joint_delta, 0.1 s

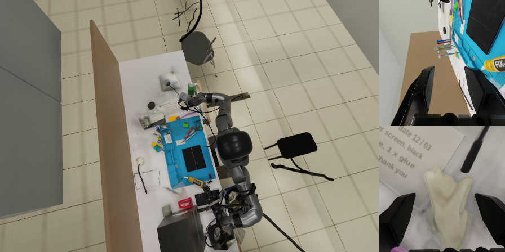R joints 22 -55 -28 -1 92 42 -31, 151 -423 13, 39 -37 -84, -71 -71 -2, 75. L joints 21 83 21 -4 59 -72 43, 170 151 148, 25 -95 -20, -1 21 -98, 39. Camera 243 95 1121, -7 -30 -95, -97 24 0

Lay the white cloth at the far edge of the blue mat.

R502502508497494500498488 L500500500500500500500501
